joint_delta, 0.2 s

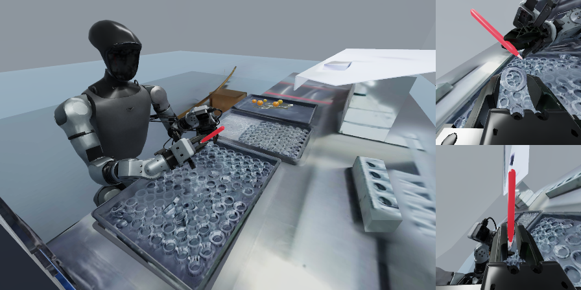R joints -47 -6 -5 3 62 53 32, 328 54 225, 34 91 22, 67 -7 -74, 11. L joints -24 21 20 -32 -1 36 -70, 299 98 183, 58 -79 -17, -80 -53 -26, 42. Camera 641 -338 509, -48 71 -52, 82 57 0

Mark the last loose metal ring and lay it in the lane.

R591362504345477524566489 L527589408449574698498458
